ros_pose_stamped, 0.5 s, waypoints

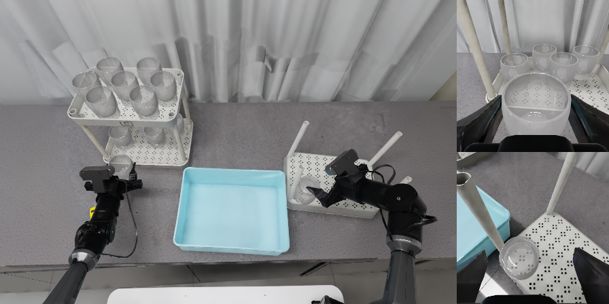R 323 -279 174, 60 38 -70, 60 -80 8, 96. L 401 313 120, 95 2 -31, 3 -100 0, 69. Camera 1 -8 852, 52 -1 -85, -2 -100 0
right_pose: {position: {x: 0.3230, y: -0.2788, z: 0.1741}, orientation: {x: -0.869, y: -0.306, z: -0.378, w: 0.087}}
right_gripper: {position: 0.0962}
left_pose: {position: {x: 0.4015, y: 0.3128, z: 0.1199}, orientation: {x: -0.810, y: -0.011, z: -0.586, w: 0.007}}
left_gripper: {position: 0.0694}

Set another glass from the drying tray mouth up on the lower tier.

right_pose: {position: {x: 0.3184, y: -0.2666, z: 0.1630}, orientation: {x: -0.871, y: -0.305, z: -0.359, w: 0.138}}
right_gripper: {position: 0.0967}
left_pose: {position: {x: 0.4062, y: 0.3121, z: 0.1184}, orientation: {x: -0.810, y: -0.013, z: -0.586, w: 0.007}}
left_gripper: {position: 0.0591}
